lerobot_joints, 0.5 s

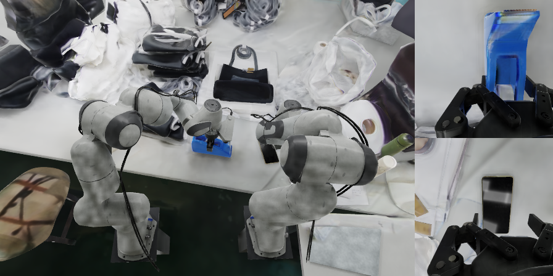R joints -2 -7 -9 -161 -5 154 -16, 366 -369 99, -1 -1 -100, -14 99 0, 87. L joints 2 26 -43 -129 31 144 -144, 388 -56 70, -2 0 -100, -98 19 2, 66. Camera -186 -25 1231, 47 -1 -88, -2 -100 0
{"right_j1.pos": -1.9, "right_j2.pos": -7.1, "right_j3.pos": -9.3, "right_j4.pos": -160.8, "right_j5.pos": -4.7, "right_j6.pos": 153.7, "right_j7.pos": -15.9, "right_grip.pos": 100, "left_j1.pos": 2.2, "left_j2.pos": 25.8, "left_j3.pos": -43.4, "left_j4.pos": -129.2, "left_j5.pos": 30.7, "left_j6.pos": 144.2, "left_j7.pos": -143.8, "left_grip.pos": 75}

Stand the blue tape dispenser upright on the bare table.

{"right_j1.pos": -1.3, "right_j2.pos": -7.1, "right_j3.pos": -10.0, "right_j4.pos": -160.8, "right_j5.pos": -4.7, "right_j6.pos": 153.9, "right_j7.pos": -16.5, "right_grip.pos": 100, "left_j1.pos": 1.4, "left_j2.pos": 26.4, "left_j3.pos": -43.0, "left_j4.pos": -128.5, "left_j5.pos": 32.7, "left_j6.pos": 144.3, "left_j7.pos": -146.5, "left_grip.pos": 29}
